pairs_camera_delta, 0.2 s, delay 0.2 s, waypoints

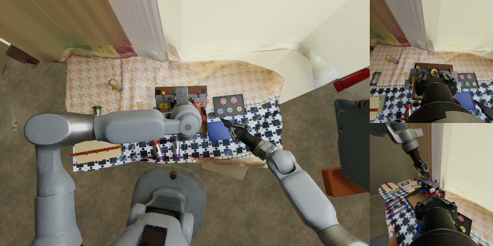R 160 -18 906, -70 -59 41, 67 -74 9, 0. L -15 -113 892, -5 -37 93, 100 -10 2, 38. Camera 1082, 0 -11 -99

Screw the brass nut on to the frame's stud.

R: position x=+0 y=-2 z=-3 rotation rx=+0.4 ry=-0.1 rz=-0.1 | L: position x=-2 y=+1 z=+0 rotation rx=+1.7 ry=-0.1 rz=+0.4 grip=-1
